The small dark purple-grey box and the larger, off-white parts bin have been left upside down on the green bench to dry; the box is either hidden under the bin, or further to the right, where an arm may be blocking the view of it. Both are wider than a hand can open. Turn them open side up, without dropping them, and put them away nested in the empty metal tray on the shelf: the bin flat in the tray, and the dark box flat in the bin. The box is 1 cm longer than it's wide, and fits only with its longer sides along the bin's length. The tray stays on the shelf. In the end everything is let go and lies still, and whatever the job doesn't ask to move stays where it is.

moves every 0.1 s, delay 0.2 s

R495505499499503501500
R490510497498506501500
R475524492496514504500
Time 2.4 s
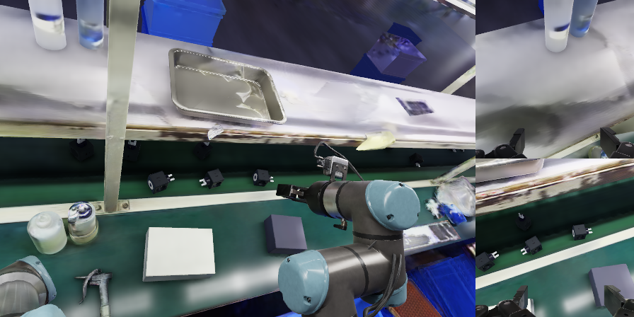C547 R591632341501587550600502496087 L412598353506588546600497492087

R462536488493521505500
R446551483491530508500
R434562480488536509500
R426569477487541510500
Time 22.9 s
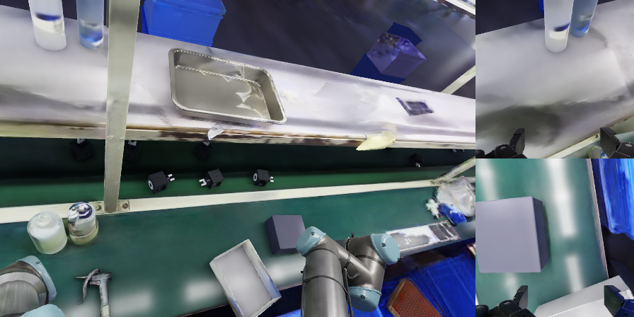C547 R637698326485598515504516401087 L412598353506588546600497492087

R510495596485592494500
R513499596489593496500
R513502591493588497500
R514504585496583498500
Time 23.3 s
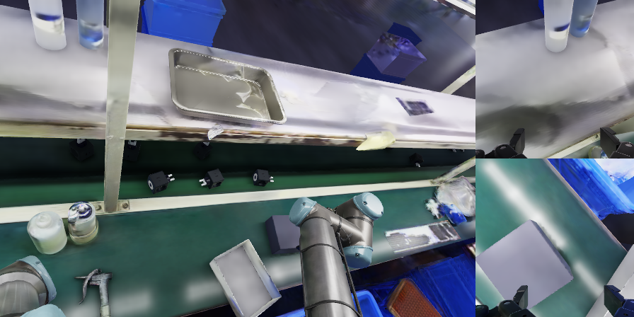C547 R639696343497600504451502413087 L412598353506588546600497492087

R512505570497569499500
R509505554499554500500
R506504535499535500500
R503502521500520500500
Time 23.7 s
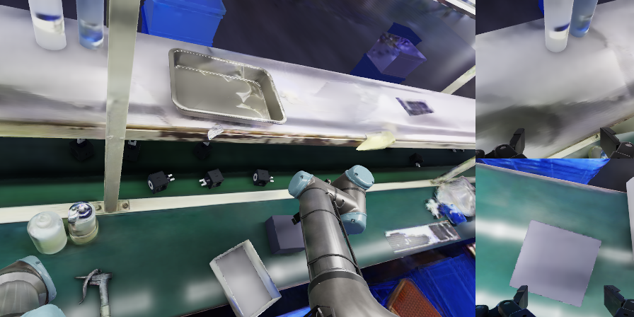C547 R643696363500600500406500465087 L412598353506588546600497492087

R501501511500510500500
R500501505500505500500
R499501502
hold
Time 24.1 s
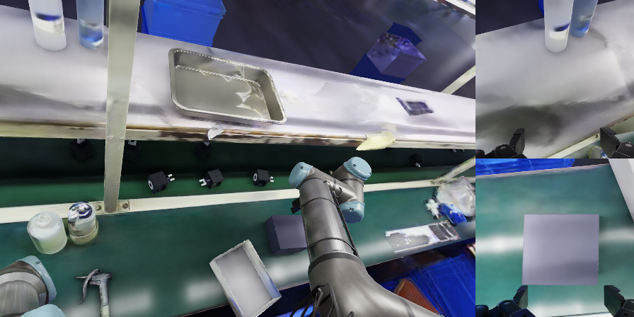C547 R644697368500600500402500481087 L412598353506588546600497492087

hold
hold
hold
hold
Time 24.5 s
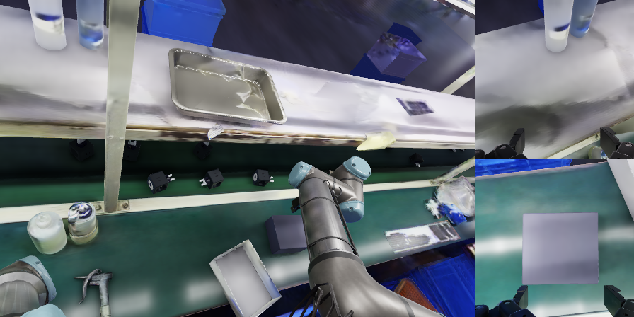C547 R644697368500600500402500482087 L412598353506588546600497492087

hold
R500505504
R499510509
R497524522
R494537533500499500500
R493557541
R492574544
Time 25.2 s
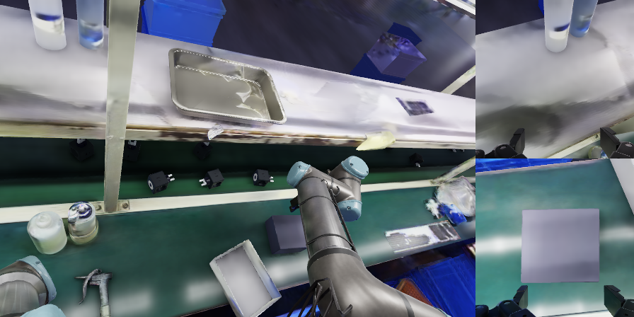C547 R643700371500600500402500482087 L412598353506588546600497492087

R494580534
R496582522
R499565503
R502549487
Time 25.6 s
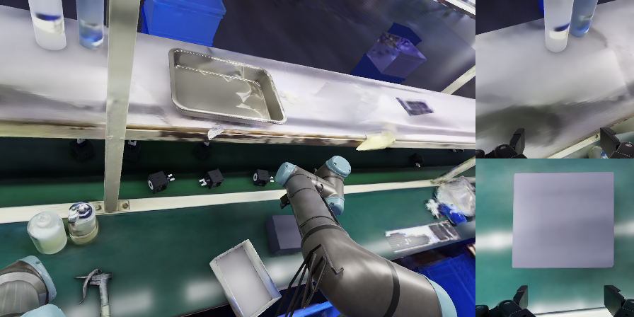C547 R642715380500600500402500481087 L412598353506588546600497492087

R504530471499498500500
R507517459499497500500
R509509448499494500500
R510503441500493500500
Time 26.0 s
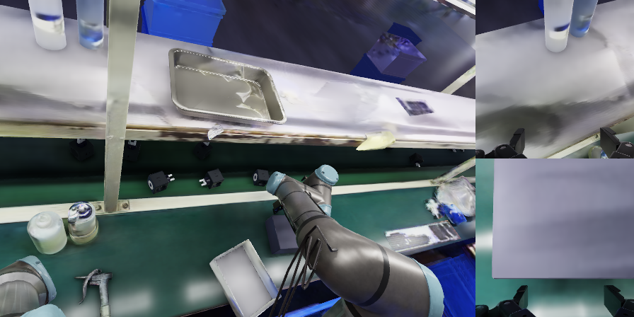C547 R642728379500600500402500481087 L412598353506588546600497492087

R512501436500492500500
R513500433500491500500
R514499432500491500500
R515499432500491500500
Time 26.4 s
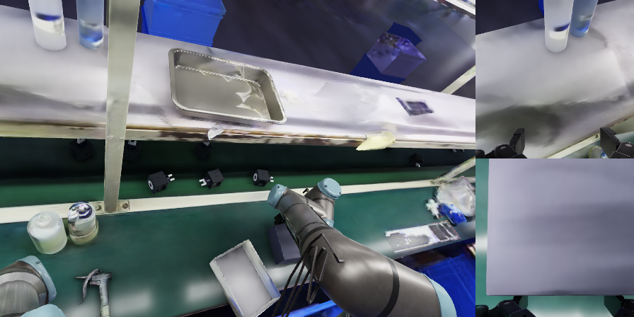C547 R644730366500600500403500475087 L412598353506588546600497492087

R517499432500491500500
R518500432500492500500
R516500442500494500500
R514500452500495500500
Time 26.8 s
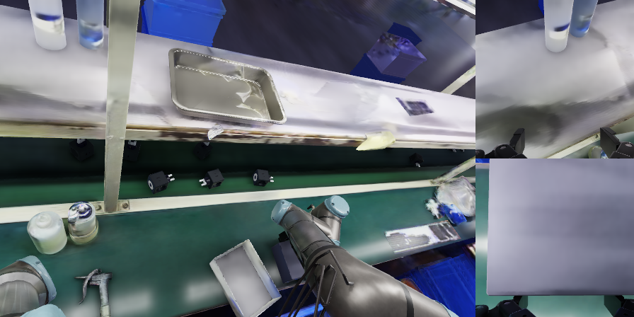C547 R647729350500600500405500468087 L412598353506588546600497492087

R510493468
R506486481
R503470491
R501456497500500501500
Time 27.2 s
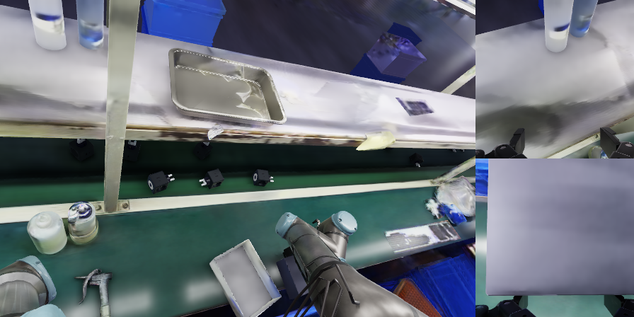C547 R650729338500600500407500463087 L412598353506588546600497492087

R509448493500504507500
R517445488499508513500
R536452472499515525500
R552459458498522536500
